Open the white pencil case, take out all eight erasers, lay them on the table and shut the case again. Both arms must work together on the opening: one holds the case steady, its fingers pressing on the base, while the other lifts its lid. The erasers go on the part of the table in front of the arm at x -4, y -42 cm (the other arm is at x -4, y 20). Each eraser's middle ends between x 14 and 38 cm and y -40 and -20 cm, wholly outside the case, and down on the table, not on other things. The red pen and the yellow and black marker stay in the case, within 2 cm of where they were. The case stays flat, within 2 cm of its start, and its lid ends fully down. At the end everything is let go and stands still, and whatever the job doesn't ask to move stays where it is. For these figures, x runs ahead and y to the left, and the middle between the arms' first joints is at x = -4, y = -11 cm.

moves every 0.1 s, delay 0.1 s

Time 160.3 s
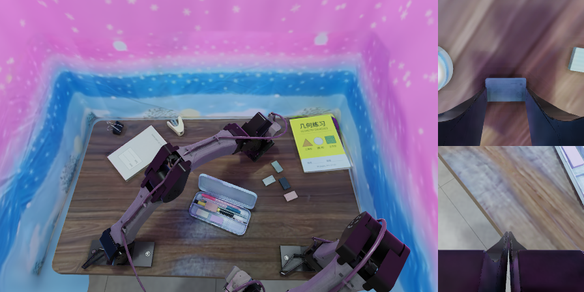C561 R507709253434544561566495575000 L537719361545582535561501421043

L499500500500499500515
L499500500500499500511
hold
hold
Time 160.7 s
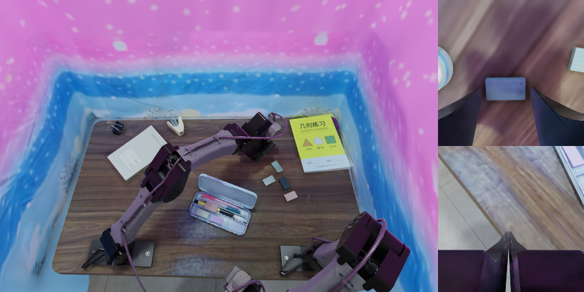C561 R507709253434544561566495575000 L537719361545582535561501421057

hold
L500492501501499499500
L501485501502500498500
L496470495502498497500
L491456488502497496500
L476444470500491497500
L466437455499487498500
L460438443497483499500
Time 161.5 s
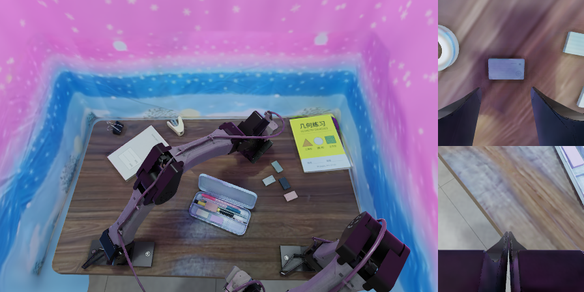C561 R507709253434544561566495575000 L532711356543583536564500423057

L460443438496482499500
L457450437495480500500
L455454439495479500500
L454468440496478499500
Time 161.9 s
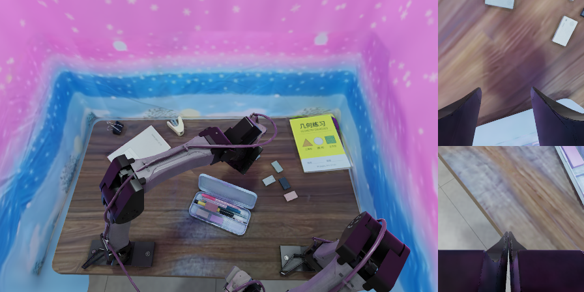C561 R507709253434544561566495575000 L518693337535586538575498434057

L454482440496477499500
L456514445496478500500
L461540452496480501500
L468559464497483502500
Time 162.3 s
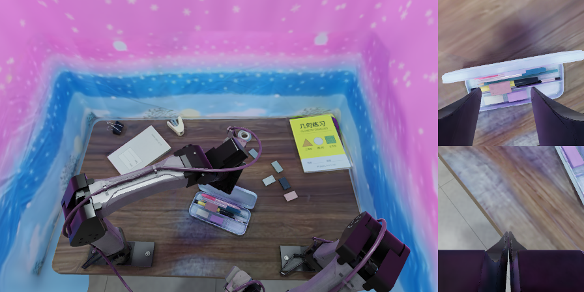C561 R507709253434544561566495575000 L504690318528588539586495449057

L473563471497486502500
L482548482498490503500
L488532490499493504500
L496514497500496502500
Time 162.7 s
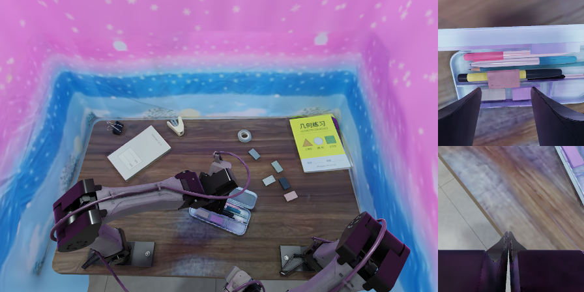C561 R507709253434544561566495575000 L496709309521590538591496459057

L494511497500497503500
L493509496500498503500
L493508496500499503500
L493508496501499503500
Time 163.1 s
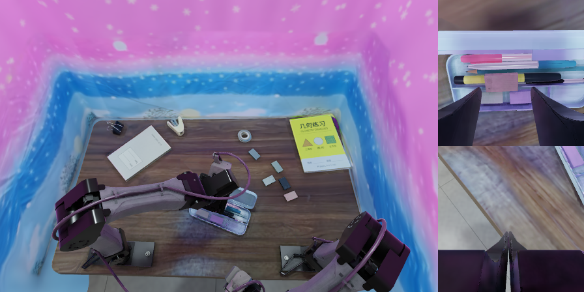C561 R507709253434544561566495575000 L497710309520590539592496462057

L494507497501499503500
L495505498
L498503499
L498502499
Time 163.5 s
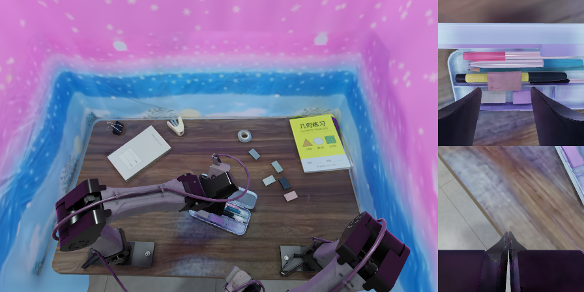C561 R507709253434544561566495575000 L496712308518590539593498462057

hold
hold
hold
L501506500499500501500
L502511500499499502500
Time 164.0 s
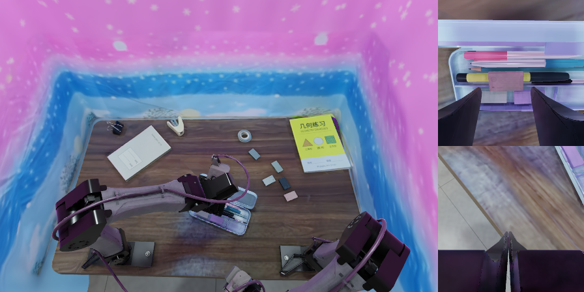C561 R507709253434544561566495575000 L495712308517590540593499463057

L501514499498499503500
L500513499498499503500
L499509500
L499507500499500502500
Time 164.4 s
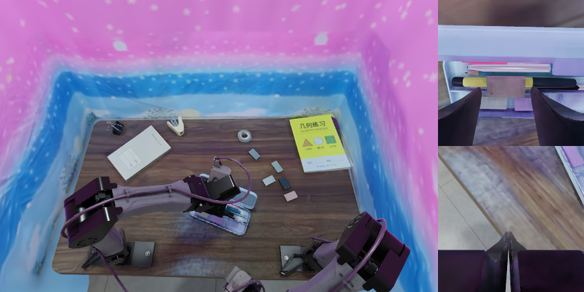C561 R507709253434544561566495575000 L495716308514591538593501463057

L499504499
L500502500
hold
hold
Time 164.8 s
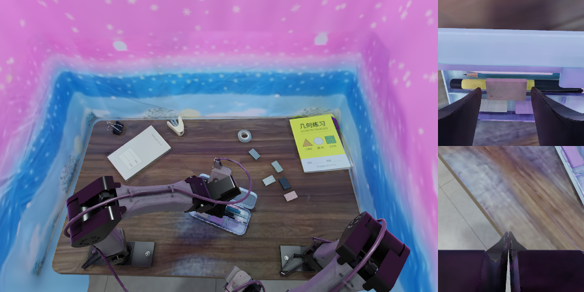C561 R507709253434544561566495575000 L495718308513592538593502463057

L500500500500500500477
L501500500500500500477
L500500500500500500487
L500500500500500500492
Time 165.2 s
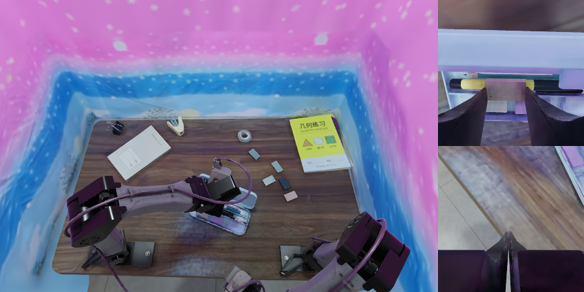C561 R507709253434544561566495575000 L495718308513592538593502463042

L500500500500500500492
L500500500500500500492
L500493500500500499490
L500486500501500497490
L505465501503501493490
L510444503505502490490
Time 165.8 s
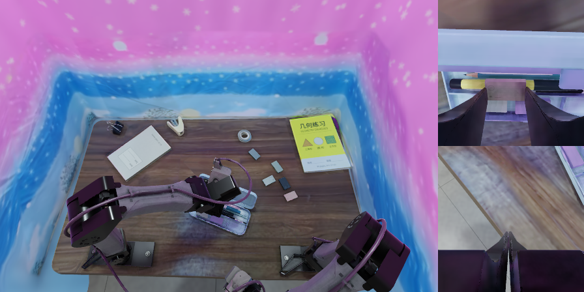C561 R507709253434544561566495575000 L494718308512592538593503463042

L530423510506505488490
L549410517506509488490
L561421527507514490490
L564441533506519494490
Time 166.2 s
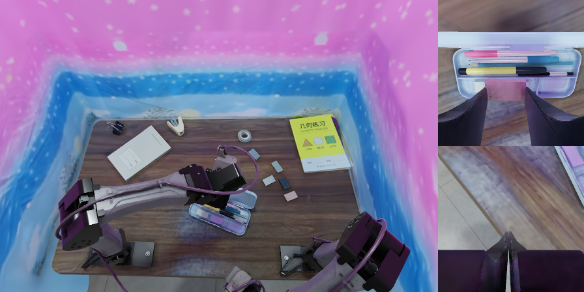C561 R507709253434544561566495575000 L503696311520589541592497460042

L560482541505524498490
L558508548505527499490
L554526555506528499490
L552533557506529499490
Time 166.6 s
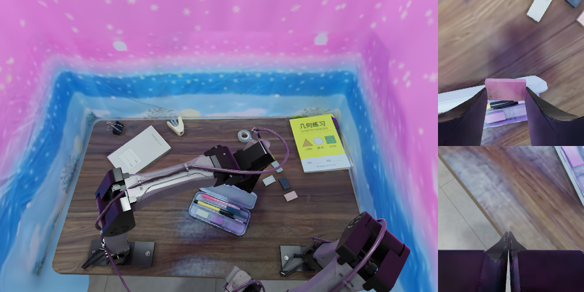C561 R507709253434544561566495575000 L525692323532586541582496443042

L551534556507531498490
L552533556507531497490
L542531545505527498490
L533530534503522499490
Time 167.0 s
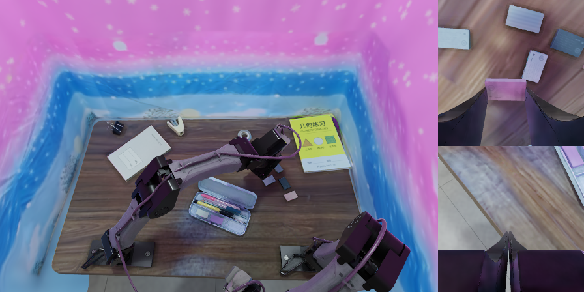C561 R507709253434544561566495575000 L541709340541584535565500424042

L520521520502515499490
L512512512501510498490
L508499509501506497490
L506494509501504496490
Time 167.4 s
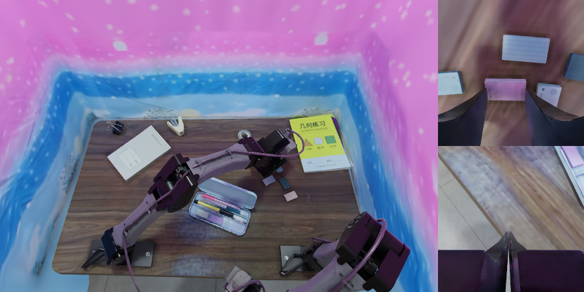C561 R507709253434544561566495575000 L546720345543585530554502416042

L505494509501503497490
L504495508500503497490
L504494508500503497490
L503495508500502497490
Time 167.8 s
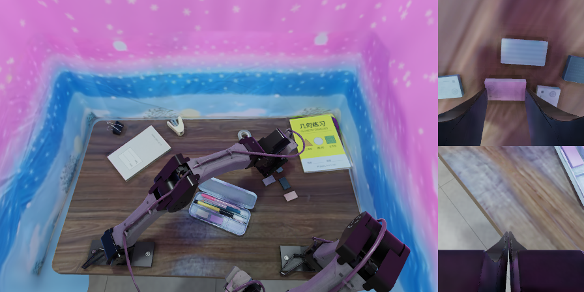C561 R507709253434544561566495575000 L547720345544585530553502415042

L502494507500502497490
L501495505
L502495503
L503496501
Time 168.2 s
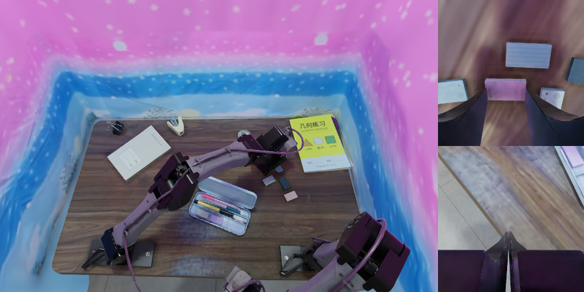C561 R507709253434544561566495575000 L547720347546584529552501415042

L502496500
L501498500
hold
hold
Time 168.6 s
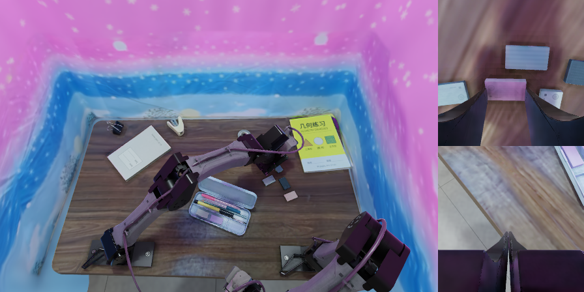C561 R507709253434544561566495575000 L548719347547584529551500414042

hold
L500499500500499501515
L499499500500499501515
L500499500500499500511
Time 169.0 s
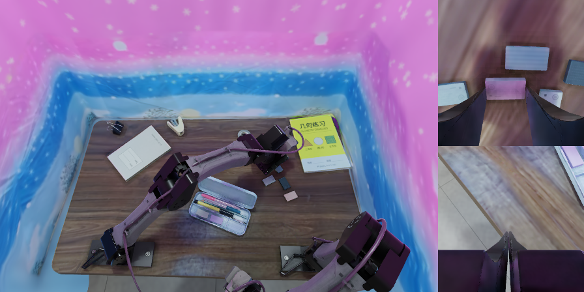C561 R507709253434544561566495575000 L548719347547583529551500414050

L499502499
L498502499
L498502499
L500495499501500500500
L501487500501500498500
L495472495501498497500
L489458489501496497500
L475444473500490497500
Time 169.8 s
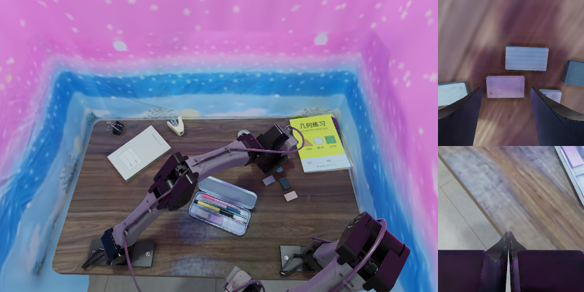C561 R507709253434544561566495575000 L547718347547584529552500414056

L465433462499484496500
L459431451498480497500
L458435445497479497500
L455447443496477498500
